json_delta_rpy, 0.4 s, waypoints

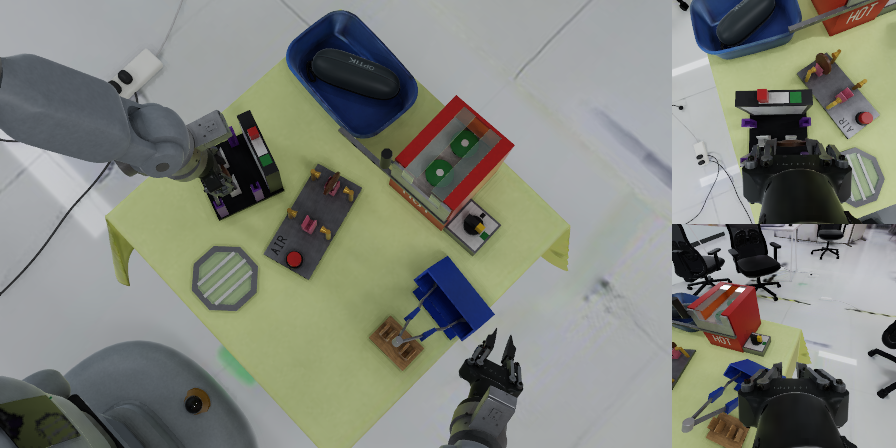R 619 -336 192, 70 25 -67, 34 -94 -1, 22. L 497 182 103, 25 -8 -97, -32 -95 0, 49. Camera 361 -228 1448, 15 16 -98, 72 -69 0

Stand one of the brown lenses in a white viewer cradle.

{"right": {"position": {"x": 0.1, "y": 0.0, "z": 0.1}, "rotation": {"roll": 0.0, "pitch": 0.1, "yaw": 0.0}, "grip": 0.22}, "left": {"position": {"x": 1.6, "y": -1.5, "z": -12.9}, "rotation": {"roll": 0.0, "pitch": -0.1, "yaw": -0.2}, "grip": 0.38}}
